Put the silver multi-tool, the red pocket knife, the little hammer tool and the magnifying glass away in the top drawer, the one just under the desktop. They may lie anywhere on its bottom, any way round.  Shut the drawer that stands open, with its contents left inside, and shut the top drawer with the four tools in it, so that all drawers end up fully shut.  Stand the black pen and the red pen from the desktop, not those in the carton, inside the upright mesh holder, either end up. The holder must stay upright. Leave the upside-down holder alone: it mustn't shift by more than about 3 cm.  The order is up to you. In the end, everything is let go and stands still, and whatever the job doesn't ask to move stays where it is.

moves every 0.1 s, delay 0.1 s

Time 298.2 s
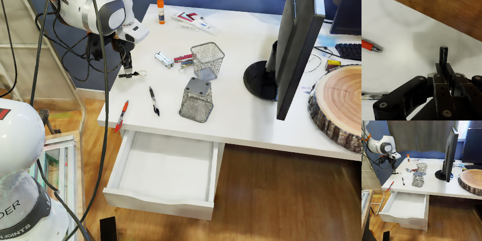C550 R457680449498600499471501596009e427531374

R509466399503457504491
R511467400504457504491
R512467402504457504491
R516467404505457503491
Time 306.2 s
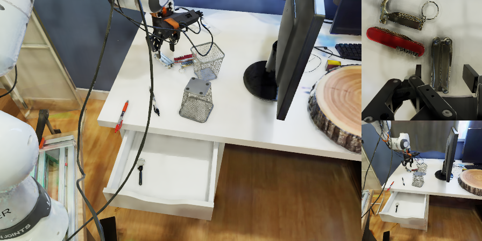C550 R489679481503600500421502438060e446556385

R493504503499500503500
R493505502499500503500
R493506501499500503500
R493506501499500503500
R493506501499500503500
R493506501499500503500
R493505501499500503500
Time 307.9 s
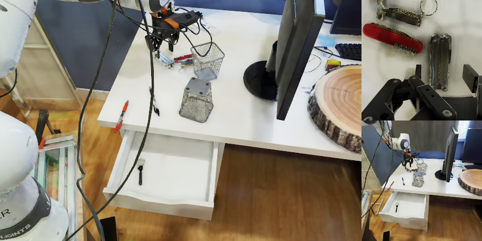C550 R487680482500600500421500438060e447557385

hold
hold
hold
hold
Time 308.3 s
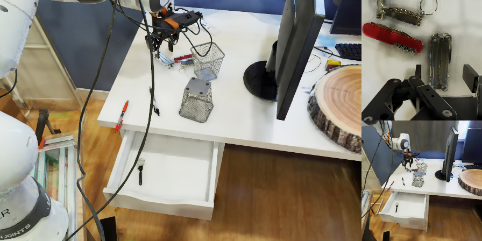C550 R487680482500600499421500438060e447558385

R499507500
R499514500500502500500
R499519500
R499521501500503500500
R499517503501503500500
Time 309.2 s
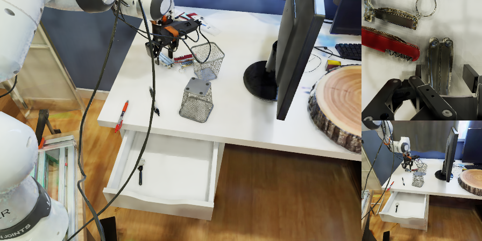C550 R487688481499600497421498438060e448563386

R500503504502503500460
R499502504502503500460
R499501504502503500460
R499501504502503500460
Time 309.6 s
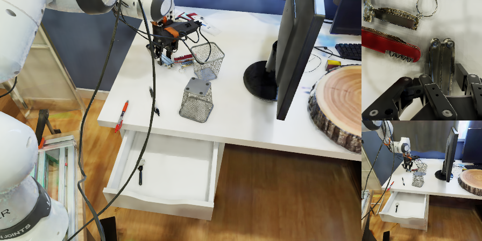C550 R487688481499600497421498438035e448564386

R499501503502503500469
R499501503502503500469
R499501503502503500469
R499501503502503500490
R499501503502503500490
R499501503502503500490
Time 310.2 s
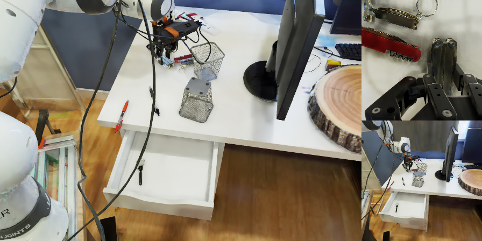C550 R487688481499600498421498439031e448564386

R499501503
R499501502
hold
hold
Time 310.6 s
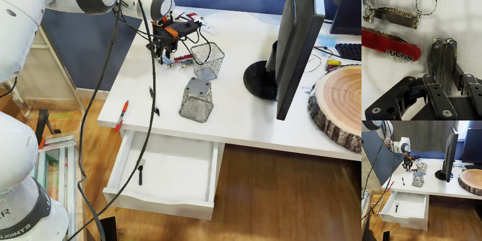C550 R487688481499600498420498441031e448564386

hold
hold
hold
hold
R499501499
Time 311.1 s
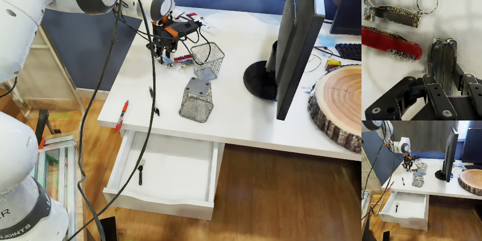C550 R487688482499600499419499441031e448563386

R499501498
R499501498
R499492498
R500482498
R500473490499501500490
R500464482499503500490
R500459457499507500490
R501457434499511500490
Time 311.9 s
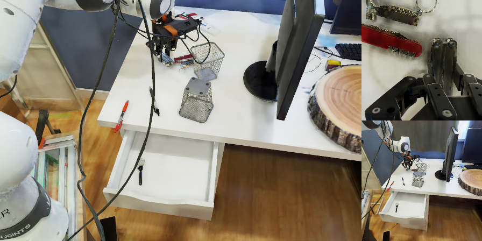C550 R487684481499600501418500443031e447558384

R501459410498515500490
R499461395498517500490
R496463387498518500490
R493465384498518500490
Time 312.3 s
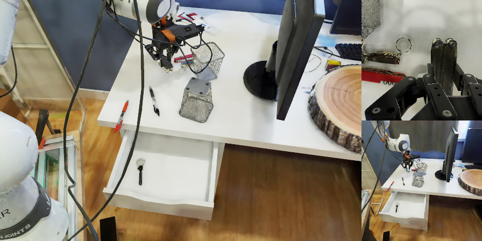C550 R488679463500600501411500455031e446543378

R491466384499519500490
R490467387499519501490
R490469389500519501490
R490472392500518501490
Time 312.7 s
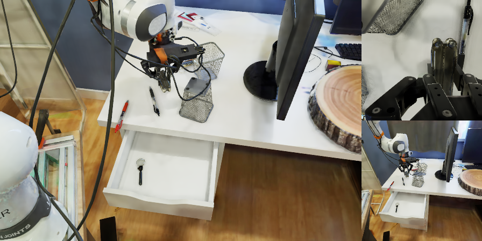C550 R488674429500600499403500476031e443525364

R490478394501518501490
R490483396501518501490
R490494399501518501490
R490503403502518501490
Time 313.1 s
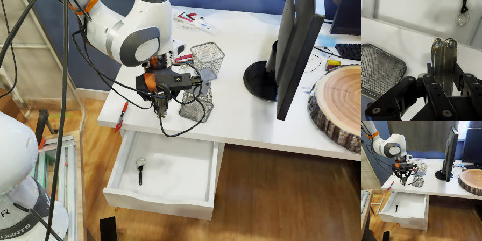C550 R487673403500600498400500492031e442516354

R491520413502516500490e520494478
R491535422502514500490
R492553441501510501490
R495570456501507501490
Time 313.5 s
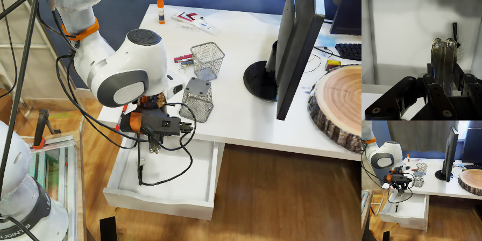C550 R484680376501600499401501512031e449516349

R496580476500503501490
R496587491
R497582503
R499576510501498502490
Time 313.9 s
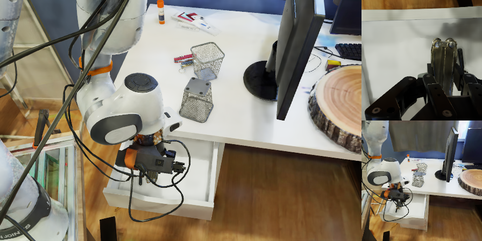C550 R482700365501600498402501518031e467532355

R501560511502497502490
R503547511502497501490
R504533510502497501490
R504524509502497501490
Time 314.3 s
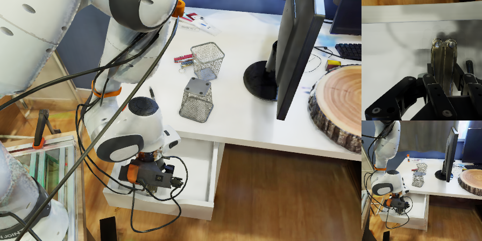C550 R480718366500600498402501519031e477551361

R504514509502497501490
R504507508502497501490
R504503507502497501516
R503500506502497501516
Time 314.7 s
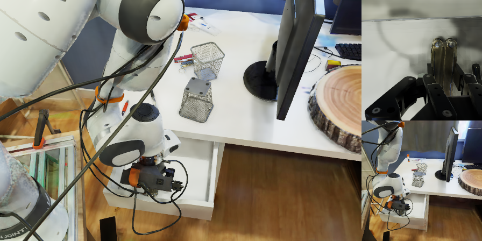C550 R481723366500600498402501519031e479556363

R503499506502497501516
R502499506502496501510
R501500506502496502500
R501500505502497502500
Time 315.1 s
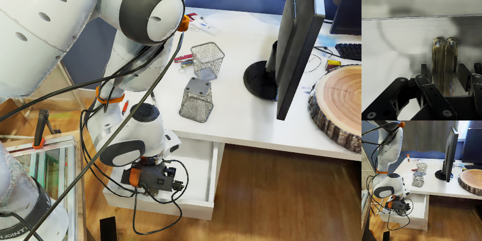C550 R481723367501600498402501519047e479556363

R501500505501497502500
R501500505501497502500
R500500505501497502500
R500500505501497502500
R500500505501497502500
R500500505501497502500
R500500505501497502500
R500500504501497502500
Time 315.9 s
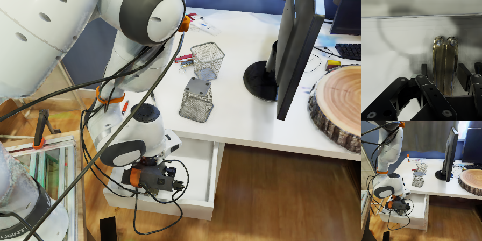C550 R481723367501600499402501518046e479556362

R500500503
hold
hold
hold
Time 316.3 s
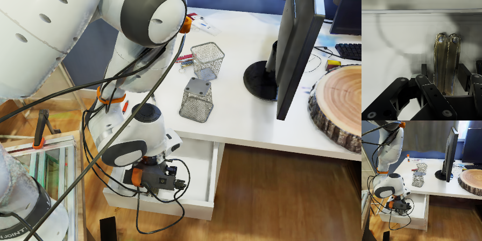C550 R482723368501600500401501516046e480556362

R498500500
hold
hold
hold
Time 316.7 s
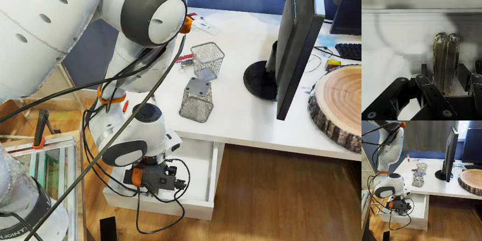C550 R482723368500600500401500516046e480556361

hold
R499489500
R498479501
R497456501
R495434500
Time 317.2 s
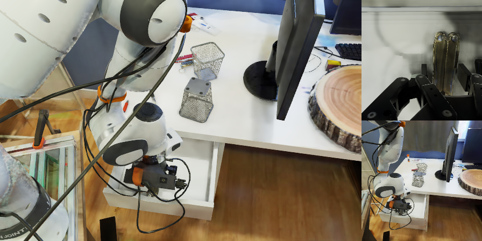C550 R482721369499600500401499516046e478552360

R493414504500502499500
R492401509500505499500
R491400525501510497500
R491404539502514497500
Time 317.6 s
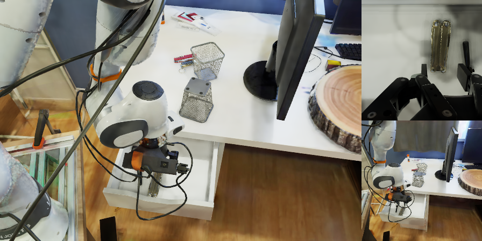C550 R483703372499600501401499517046e470536357

R492416554504518495500
R493428564505521495500
R495443572506524495500
R499455578506526495500
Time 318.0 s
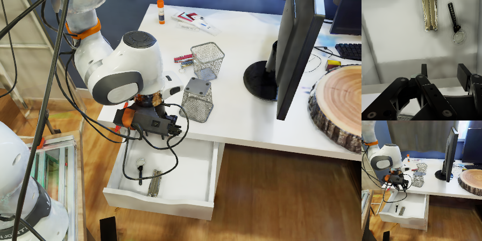C550 R483680389504600504405503531046e446518354

R505466583507527495495
R510474586506527495495
R513482588506528494495
R517488589505528494500
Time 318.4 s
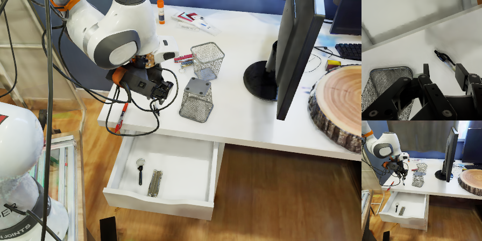C550 R484668414510599510416503554041e432515356

R518494591505527493500e471535546
R519498593505527492500
R520501595505527492500
R520503597505527491500
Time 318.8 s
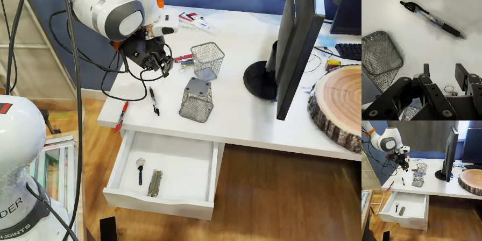C550 R488663439516598513434501575041e425522366

R521507597505526491500
R521511597505525491500
R521520587504522492495
R522528579504519493495
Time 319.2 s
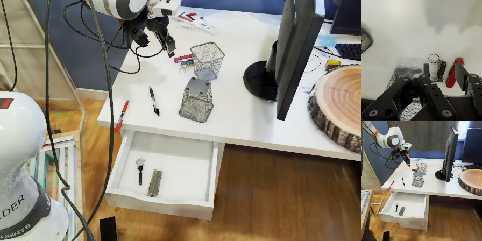C550 R494663464525596512455501589040e421536378

R520538559503513494500
R519545543503509496500
R515542529502505497500
R510536521502503498500
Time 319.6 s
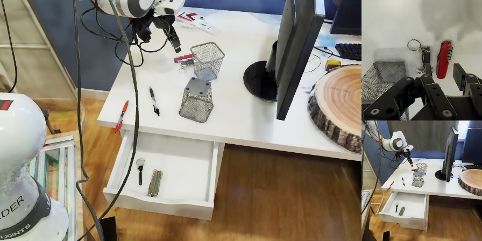C550 R501672478531595510466502594035e421553387

R502523518502502500500
R496512516503502501500e506515505
R493505515503502501500
R492502513503502501500
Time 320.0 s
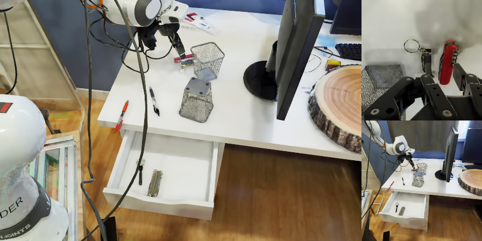C550 R504679480532594509467502594035e424561390

R493501511
R493502509
R493503508
R493503508
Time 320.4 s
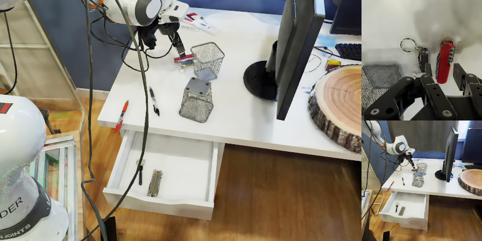C550 R504678481532594510468501595035e424561390

R494503507
R497502505
R499502503
R499501503
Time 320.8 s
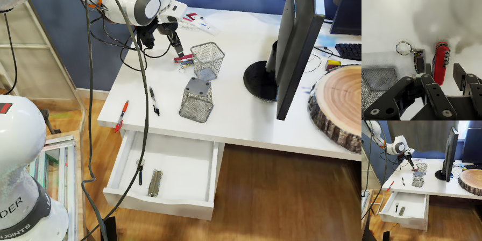C550 R503679482532594510468500595035e424562390

R499501502
R499501502
hold
hold
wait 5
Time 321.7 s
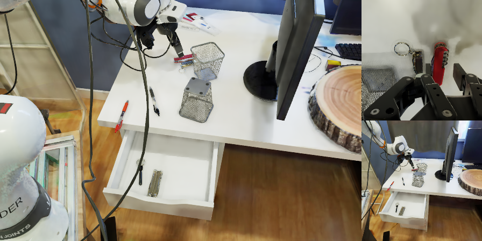C550 R502679482532594510469500595035e424563390

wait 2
R502507501
R504515503
R506520504
R508522505500499499500
R508518505
R506513506
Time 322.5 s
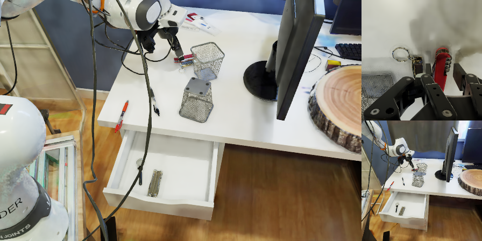C550 R503685482532594509468501595035e425567391

R505509506
R504507505
R503504504502500500464
R503502504502500500464
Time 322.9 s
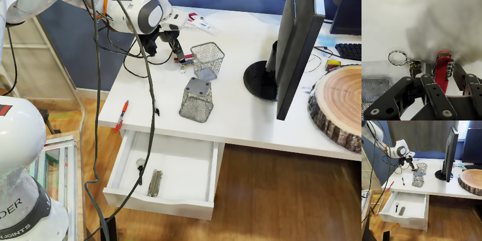C550 R504688483533594509468502595033e426569392

R502500503502500500466
R502501502501500500476
R502501502501500500480
R502501502501500500480
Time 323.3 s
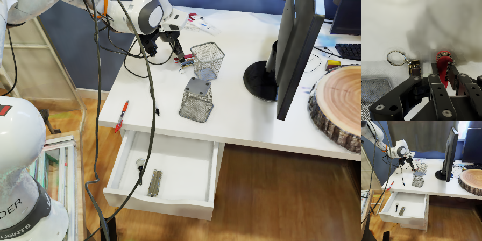C550 R504688483533594510468501595019e427570392

R502501502501499500480
R501501502
R501501502
R501501501
R501501501
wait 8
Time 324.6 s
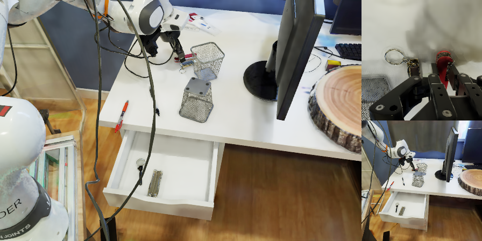C550 R505688484533594511468500595019e427570392

hold
R495492498
R490483497
R480467490500499501490
R470450482499498501490
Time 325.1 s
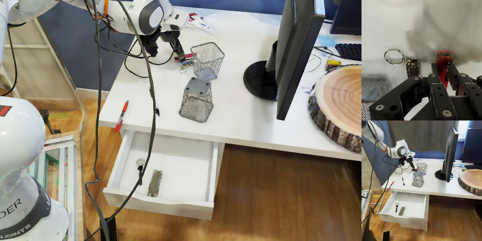C550 R504687484533594511467500594019e426569392

R463442459497493502490
R460439437495489503490
R461450413493485504490
R463460396491482505490
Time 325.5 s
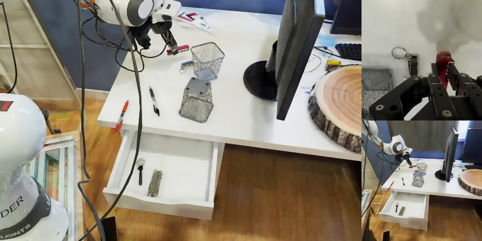C550 R496676480532594513459501591019e421556388

R466472386490480506490
R466479383491478507490
R469483384492477508490e522422437
R473483385493476509490
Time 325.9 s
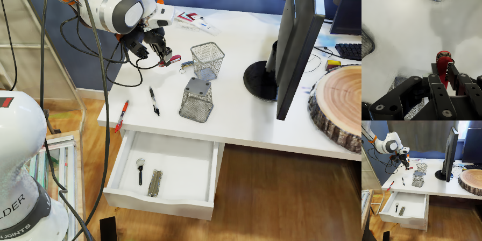C550 R489670454527596510441508580019e419535377

R480482388494476509490
R487481390495476509490
R493480393496476509490
R497481395496476509490
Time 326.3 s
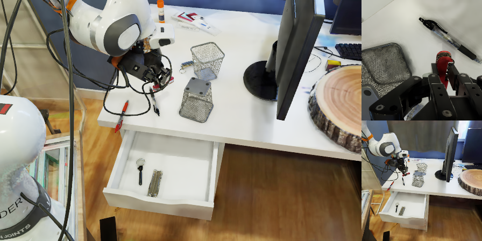C550 R486670424518598507422510562019e427521364

R503483398497476508490
R507486400498476508490
R509498406499477508490
R511509412499478507490
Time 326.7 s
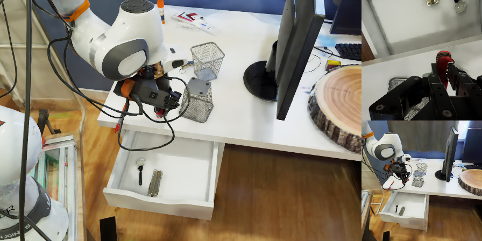C550 R490669395509599505408506539019e438513349

R510529429499482506490
R510546444499485504490
R507566465499490503490
R505583480498493502490
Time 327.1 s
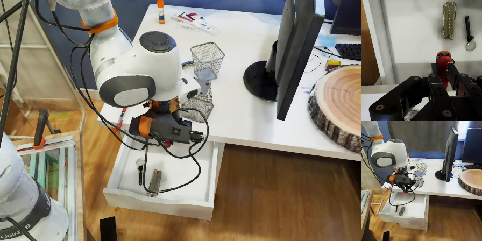C550 R494676374503600506402501520019e451514343

R503590495498497502490
R503591504
R502581508
R503570508
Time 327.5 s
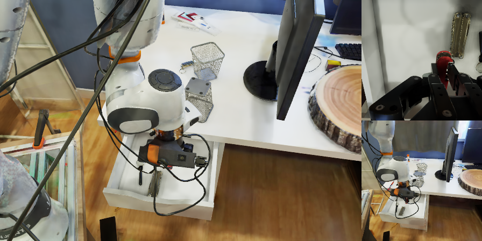C550 R494699372501600505401500515019e472531349

R504553504
R505540501
R505529498
R504522496
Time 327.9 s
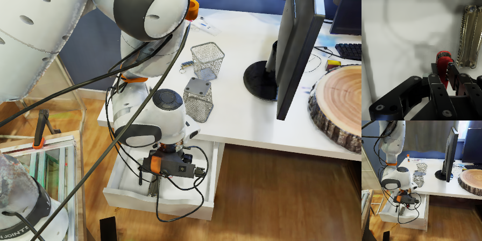C550 R494714374500600505401499515019e482548354

R503519495
R502518494
R502513493
R501509493
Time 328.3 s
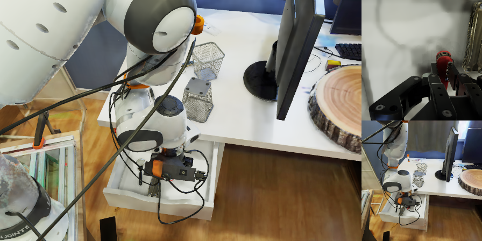C550 R495719375500600506401500515020e484553354

R500508493499501500516
R500507493499501500516
R499507492499501500516
R500506492499501500510
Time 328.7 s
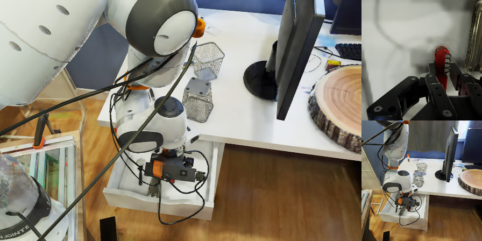C550 R495720375501600506401500515030e485554354

R500504492
R500503492
R500502492
R500502492
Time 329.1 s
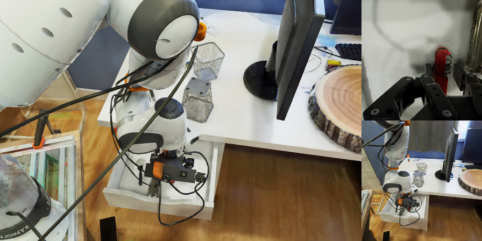C550 R495721375500600506401500515036e485555354

R500502492
R499502492
R500502492
R500501493
R500500494
R500500494
R500500494
R500500494
R500500494
R500500494
R500500494
R500499495
